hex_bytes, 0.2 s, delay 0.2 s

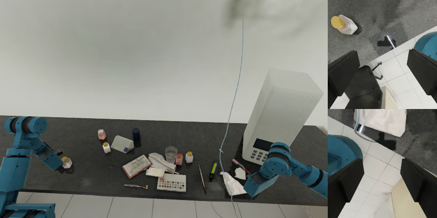R 416 719 378, 1 100 0, 90 -1 43, 50. L -495 639 461, 3 99 16, 85 5 -52, 64. Base. Camera 802, 0 55 83, 100 -1 0

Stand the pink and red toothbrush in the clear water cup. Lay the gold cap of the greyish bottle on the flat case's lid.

8008008008008008004F98008008008008008001C18727CF80D
